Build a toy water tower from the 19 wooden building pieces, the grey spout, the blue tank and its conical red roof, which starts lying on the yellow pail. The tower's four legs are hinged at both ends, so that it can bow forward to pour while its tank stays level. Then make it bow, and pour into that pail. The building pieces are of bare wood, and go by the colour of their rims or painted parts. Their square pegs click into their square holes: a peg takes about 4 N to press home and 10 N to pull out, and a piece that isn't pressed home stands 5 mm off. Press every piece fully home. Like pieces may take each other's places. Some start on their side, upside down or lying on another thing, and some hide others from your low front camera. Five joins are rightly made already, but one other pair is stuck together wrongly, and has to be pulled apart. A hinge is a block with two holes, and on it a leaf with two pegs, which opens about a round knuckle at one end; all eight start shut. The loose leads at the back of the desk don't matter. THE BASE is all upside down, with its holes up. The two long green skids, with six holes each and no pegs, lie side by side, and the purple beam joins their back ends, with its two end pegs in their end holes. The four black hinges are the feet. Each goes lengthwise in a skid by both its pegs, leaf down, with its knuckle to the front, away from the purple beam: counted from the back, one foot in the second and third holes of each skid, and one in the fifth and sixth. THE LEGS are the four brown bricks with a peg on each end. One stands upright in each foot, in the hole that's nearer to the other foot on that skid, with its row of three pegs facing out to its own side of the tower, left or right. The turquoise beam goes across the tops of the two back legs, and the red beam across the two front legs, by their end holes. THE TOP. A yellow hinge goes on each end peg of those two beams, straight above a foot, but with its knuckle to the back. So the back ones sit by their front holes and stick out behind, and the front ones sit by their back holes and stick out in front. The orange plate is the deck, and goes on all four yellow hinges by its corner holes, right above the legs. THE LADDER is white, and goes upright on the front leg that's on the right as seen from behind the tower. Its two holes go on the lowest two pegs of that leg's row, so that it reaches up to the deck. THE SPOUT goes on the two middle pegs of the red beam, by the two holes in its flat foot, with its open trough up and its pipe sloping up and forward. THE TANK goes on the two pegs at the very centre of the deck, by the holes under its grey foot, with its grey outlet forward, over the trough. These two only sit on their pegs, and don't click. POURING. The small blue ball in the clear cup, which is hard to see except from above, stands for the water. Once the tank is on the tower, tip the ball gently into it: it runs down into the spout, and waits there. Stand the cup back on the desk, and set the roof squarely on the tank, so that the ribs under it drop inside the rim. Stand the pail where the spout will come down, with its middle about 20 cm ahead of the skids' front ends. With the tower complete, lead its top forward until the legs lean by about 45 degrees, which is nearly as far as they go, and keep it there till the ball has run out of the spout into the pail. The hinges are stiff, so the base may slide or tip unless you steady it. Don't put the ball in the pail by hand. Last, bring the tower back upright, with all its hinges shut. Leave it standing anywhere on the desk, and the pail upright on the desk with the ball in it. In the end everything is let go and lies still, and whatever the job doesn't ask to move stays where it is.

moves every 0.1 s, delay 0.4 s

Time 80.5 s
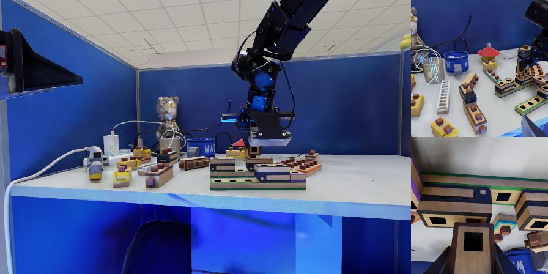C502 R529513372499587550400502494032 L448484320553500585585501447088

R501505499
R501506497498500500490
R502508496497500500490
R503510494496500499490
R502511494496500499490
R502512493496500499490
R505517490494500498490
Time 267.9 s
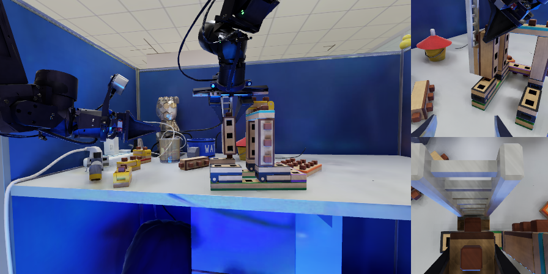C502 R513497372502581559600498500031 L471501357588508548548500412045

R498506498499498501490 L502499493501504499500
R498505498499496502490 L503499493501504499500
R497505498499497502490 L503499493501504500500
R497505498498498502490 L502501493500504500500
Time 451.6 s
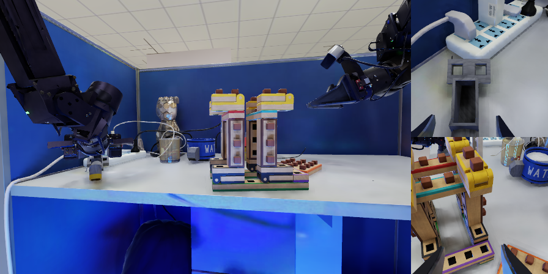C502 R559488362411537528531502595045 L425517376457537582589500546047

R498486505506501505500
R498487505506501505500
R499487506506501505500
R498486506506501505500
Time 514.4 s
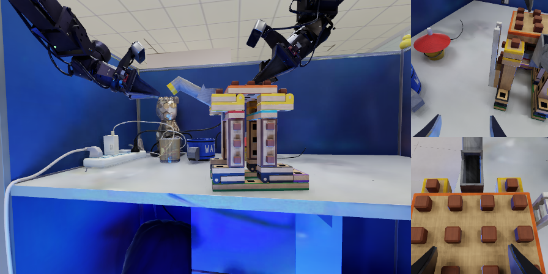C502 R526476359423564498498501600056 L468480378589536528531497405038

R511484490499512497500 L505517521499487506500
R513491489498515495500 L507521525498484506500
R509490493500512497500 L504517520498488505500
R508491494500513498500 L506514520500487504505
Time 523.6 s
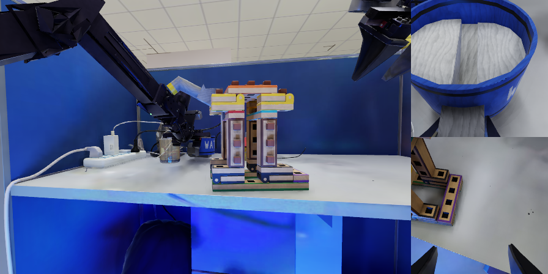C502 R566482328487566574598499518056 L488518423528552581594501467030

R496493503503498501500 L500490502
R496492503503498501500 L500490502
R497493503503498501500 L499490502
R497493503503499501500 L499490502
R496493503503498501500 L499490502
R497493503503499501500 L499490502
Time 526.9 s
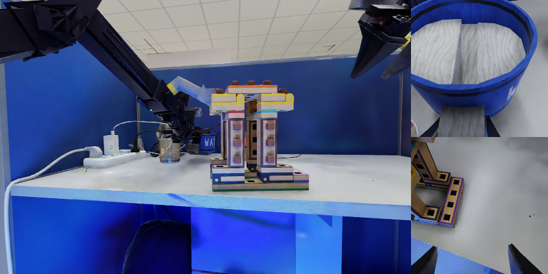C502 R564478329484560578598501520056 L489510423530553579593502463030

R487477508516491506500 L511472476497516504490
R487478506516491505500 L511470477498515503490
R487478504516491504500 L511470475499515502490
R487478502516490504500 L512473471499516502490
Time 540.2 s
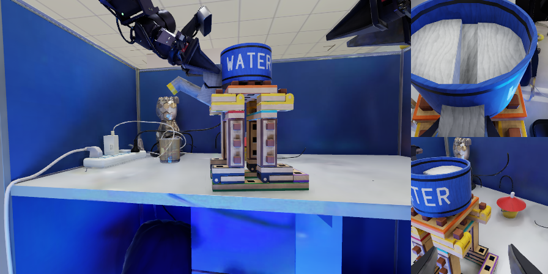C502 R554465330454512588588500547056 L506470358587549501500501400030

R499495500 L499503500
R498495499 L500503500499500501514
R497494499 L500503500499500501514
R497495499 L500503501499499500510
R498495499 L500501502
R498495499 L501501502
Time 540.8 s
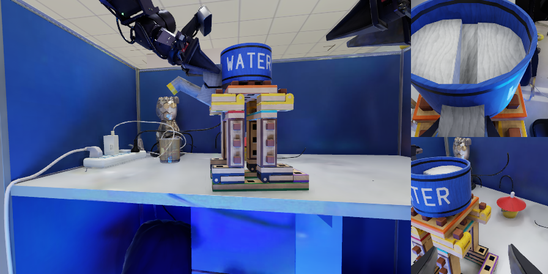C502 R554465331454512588588500547056 L506470358587549501500501400031

R498495499 L501498502
R499495500 L501498502
R498495500 L501498502
R498495499 L501498502
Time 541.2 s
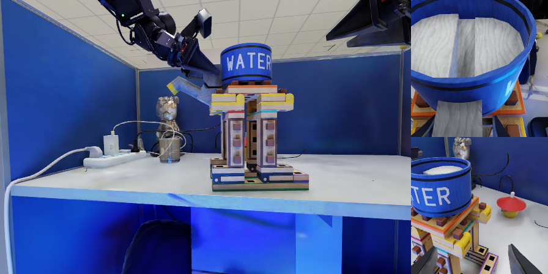C502 R554465330454512588588500547056 L506471357587549500500500400042

R498495499 L501498502
R498495499 L501498502
R498495499 L500499501
R498495500
R498495500
R498495499
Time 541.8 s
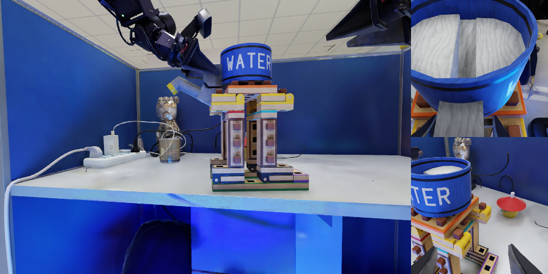C502 R554465330454512588588500547056 L506471358587549501500500400042

R498495499
R499495500
R499495500
R498495499
R498495499
R498495499
R497495499
R497495499
R498495499
R499495500
R499495500
R498495499
R497494499
R497495499
R498495499
R499495499
R499495500
R498495499 L493496500
R497495499 L486492500
R497495499 L476486499
R498495500 L469481498
R499495500 L479486496
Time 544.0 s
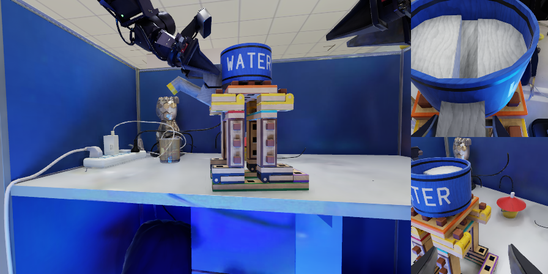C502 R554465331454512588588500547056 L506471358587549501501500400042

R499495500 L484492507500499498500
R499495499 L484495519500496497500
R499495499 L484496521500495496500
R498495499 L486505526500494496511
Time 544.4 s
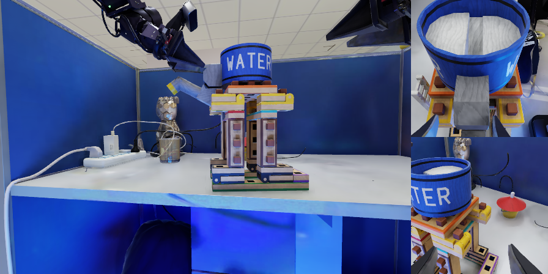C502 R554465331454512588588500547056 L495465359587549504504501400042

R497495499 L489511529500494495511
R497495499 L491515530500494495506
R498495500 L490517531500493495508
R499495500 L489517531501493495507
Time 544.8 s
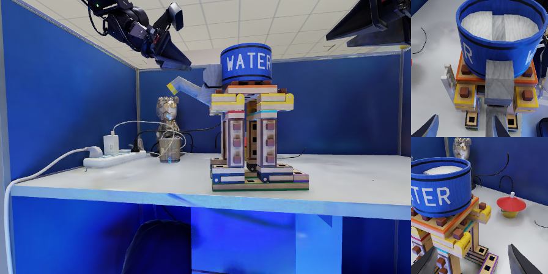C502 R554465331454512588588500547056 L489464366588547510510503401044

R499495500 L489517530501493495500
R498494499 L488518529501494495507
R498495499 L487519530501493495507
R498495499 L487519528501493495500
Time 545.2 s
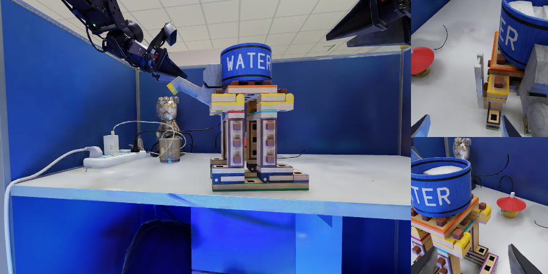C502 R554465331454512588588500547056 L484470379588542521521503402058

R498495499 L486520527501493495507
R498495499 L485521527502493495506
R498495500 L485522527502493495500
R498495500 L483523526502493495507
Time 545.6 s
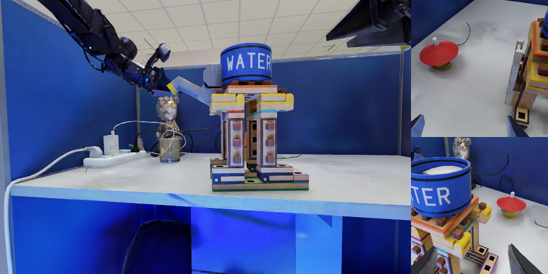C502 R554465331454512588588500547056 L479478390588537531532503405065

R499495500 L482523525502493495507
R499495500 L482523524502493495500
R498495499 L482524522502493494509
R499496499 L481525522503492494508
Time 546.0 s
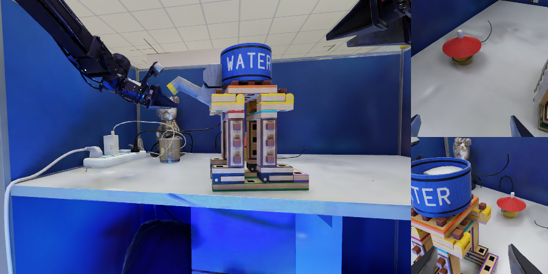C502 R554465331454512588588500547056 L472486400586532540541504409073

R499496500 L481525521503492494505
R498496499 L481526521503492494500
R498496499 L482526519504492494500
R498496499 L484524517503492494500
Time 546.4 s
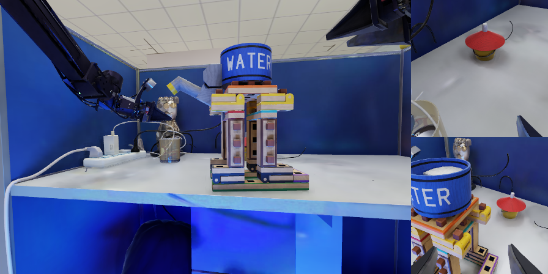C502 R554465331454512588588499547056 L465495408584525549550502413084

R498496499 L488517512503494496500
R498496500 L495512512503496496500
R498496500 L500511513502497497500
R499496500 L502512512501497497500
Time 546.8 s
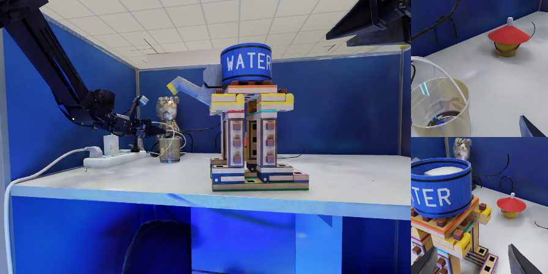C502 R554465330454512588588499547056 L459504414580518557558502418085

R499496500 L503510510501497498500
R499496500 L503507508502498498500
R499496500 L502507508
R499496500 L501507507501498499500
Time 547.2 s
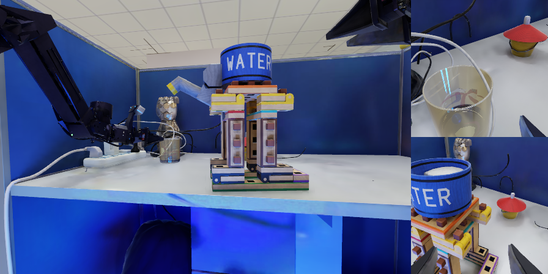C502 R554465330454512588588499547056 L456510419577513562563500422085

R498496499 L501507507501498499500
R498496499 L502507507501498498500
R499496500 L502505505
R499496500 L502503503
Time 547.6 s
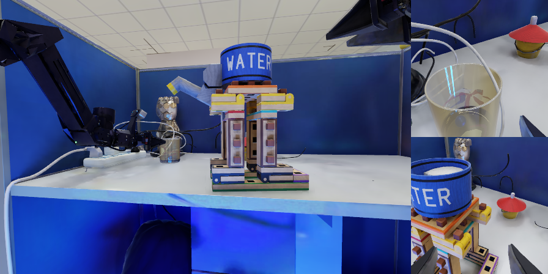C502 R554465331454512588588499547056 L456512421577510563564500423085

R498496500 L501502502
R498496499 L501502501
R499496500 L501503501
R499496500 L501502501
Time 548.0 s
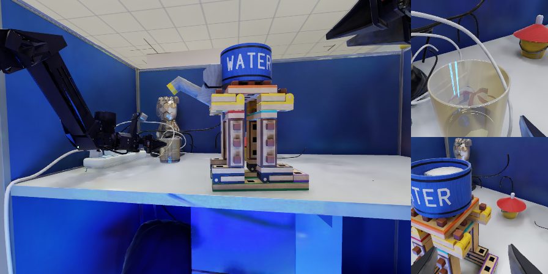C502 R554465330454512588588499547056 L457514423576509565565500424085

R499496499 L501503501
R498496499 L501503501
R498496499 L501503501
R499496500 L501503501
R498496500 L501503501
R498496499
R499496499
R498496499
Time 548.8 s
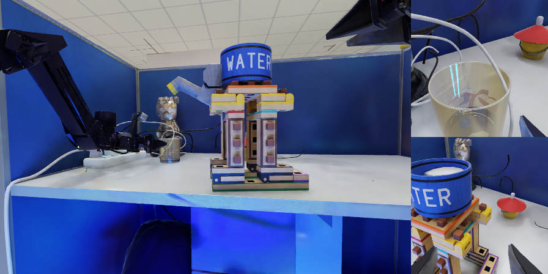C502 R553465330453512588588499547056 L457514423576509565565500424085

R498496499
R498496500
R498496500
R499496500
R499496500
R498496499
R499496500
R499496500
R499496500
R499496500
R499496500
R499496500
R499496500 L509502506
R499496500 L518504513500501501500
R499496500 L521506514
R499496499 L518507511
R499497499 L511505510
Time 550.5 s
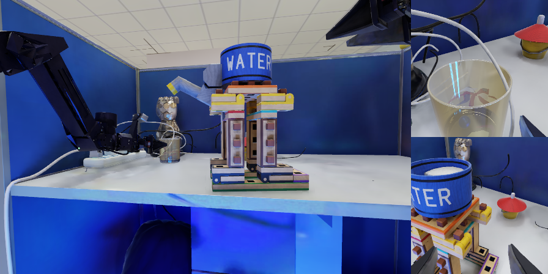C502 R553465330453512588588499547056 L457514424575508565566501425085

R498497499 L508504509
R498497499 L504503505
R499497500 L502503501
R499497500 L500502500499500500479
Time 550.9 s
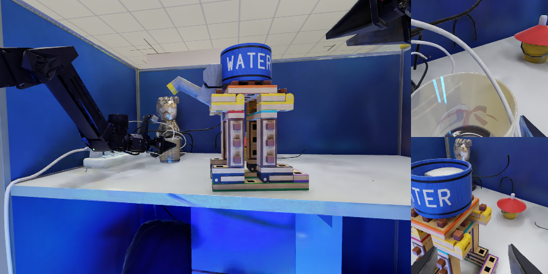C502 R553465330453511588588499547056 L465515429576508564564501424085

R499497499 L499501500499500500479
R499497499 L499501500499500500487
R498497499 L499501500499500500487
R498498499 L499501500499500500487
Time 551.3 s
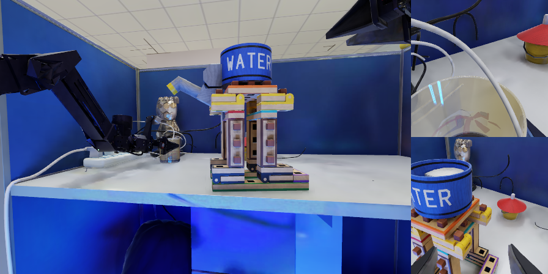C502 R553465331453511588588499547056 L466516430576509564565501424078

R499498500 L499493500
R499498500 L499485500
R499498500 L499479499
R499498500 L500472499
R499498500 L500474500503501500490
R500498500 L500480501504501500490
R500498500 L500486500503501500490
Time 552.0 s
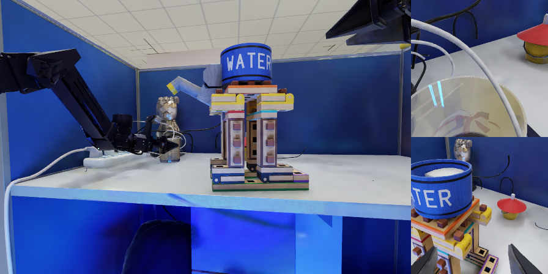C502 R553465330453511588588499547056 L466515430576511564565499424078

R499498500 L500487500503501500490
R499498500 L500486500504501500490
R499498500 L500485500504500500490
R499497500 L500485500504500500490
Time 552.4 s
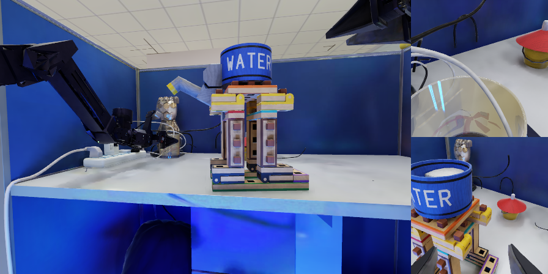C502 R553465330453511588588499547056 L466512430576512564565498424078

R499498500 L500485500504501500490
R500498500 L500484500504501500490
R500498500 L500484500504501500490
R499497499 L500484500505501500490
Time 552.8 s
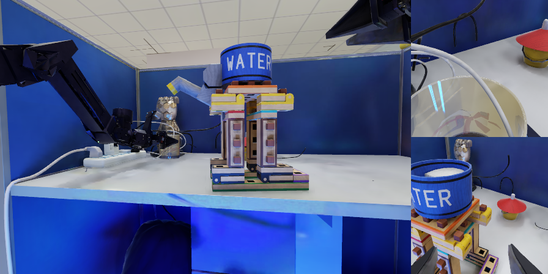C502 R553465330453511588588499547056 L466512430576512564565497424078

R499498499 L500484501505501500490
R499498500 L500484501505501500490
R499498500 L500484500505501500490
R499498500 L500485500504501500490
R499498499 L500485500504501500490
R499498499 L500485500504501500490
R499498499 L500485500504501500490
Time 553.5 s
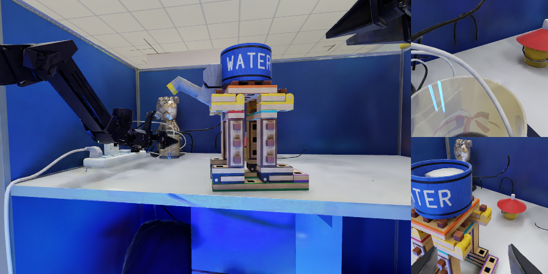C502 R553465330453511588588499547056 L466512430576512564565497424078

R498498499 L500485500504501500490
R498498499 L501487500504501500490
R499498500 L501491500503501500490
R499498500 L500495500
R499498500 L500496500
R499498500 L500496500
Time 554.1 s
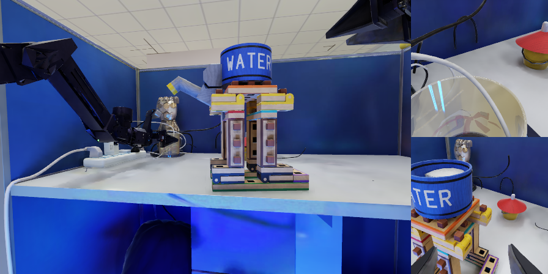C502 R553465330453511588588499547056 L466510430576511564565498424078

R499498499 L500496500
R499497499 L508475498503501502490
R498498499 L516455496505502505490
R498498500 L526443492508503509490
R499498500 L532446489509504511490
R500498500 L533456485507504513490
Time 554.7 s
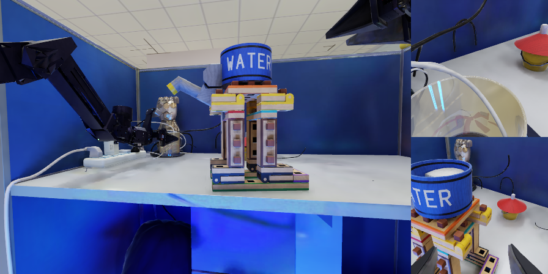C502 R553465330453511588588499547056 L466508430576511564564499423078

R500498500 L531462483506503514490
R499498500 L529462478507504515490
R499498499 L528460475508505515490
R499498500 L527462471509506515490
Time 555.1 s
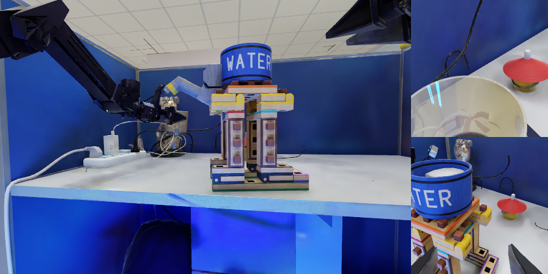C502 R553465330453511588588499547056 L476488427578513561559514421078

R499498500 L526465468509506515490
R499498500 L524468464508507515490
R499498499 L522469461508507515490
R499497499 L520471457509507515490
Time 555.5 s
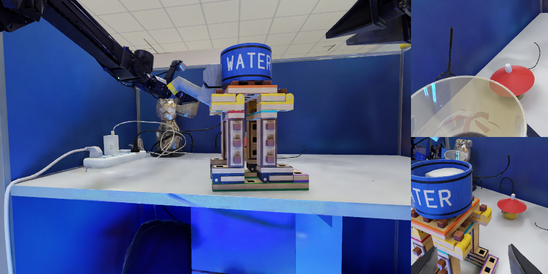C502 R553465330453511588588499547056 L489470417580522556548534419078

R499498500 L519474455509508515490
R498498500 L515481459508508514490
R498498499 L511488464506507512490
R499498500 L508492471505505510490
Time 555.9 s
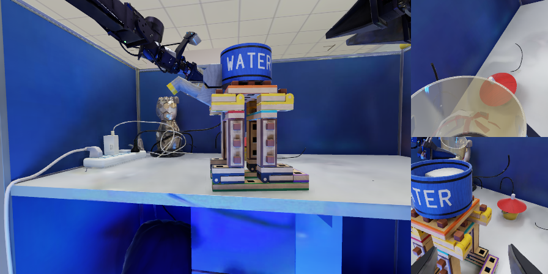C502 R553465330453511588588499547056 L498456402580530551532550420078

R500498500 L505495481504503507490
R500498500 L506500484503503506490
R500498500 L506503485502502505490
R499498500 L506505485501502505490
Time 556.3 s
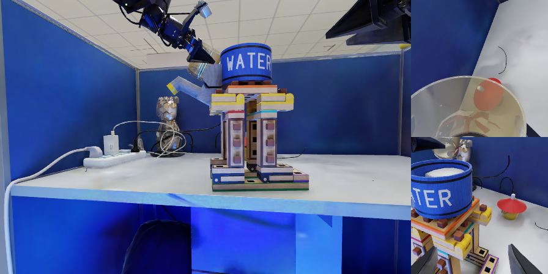C502 R553465330453511588588499547056 L503448389581537546518560422078

R499498500 L506504487501502504490
R499498500 L504503490501502503490
R499498500 L503504492501501503490
R499498500 L503504493
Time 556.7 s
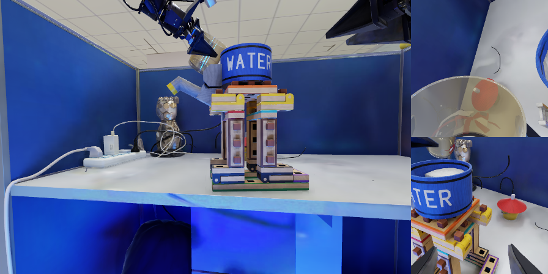C502 R553465330453511588588499547056 L505447382580540545510564424078

R500498500 L504503493500501502490
R500498500 L504503493501502502490
R500498500 L503503494
R500498500 L502503497
